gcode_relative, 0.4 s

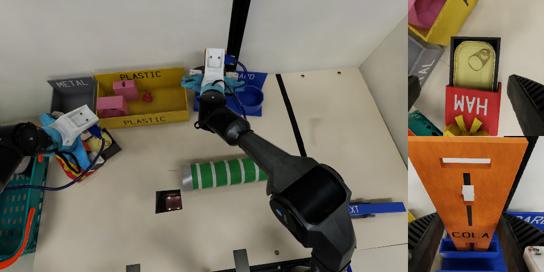R 576 -137 136, 85 -17 -51, -20 -98 -1, 56. L 407 231 96, 36 -11 -93, -79 -57 -24, 91. Camera 114 -36 706, 41 -7 -91, -13 -99 2

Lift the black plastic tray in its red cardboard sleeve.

T1 G91 G1 X0.3 Y-0.3 Z-9.5 A0.0 B0.0 C0.0 S16.2
T2 G91 G1 X0.0 Y0.0 Z0.0 A0.0 B0.0 C0.0 S92.2
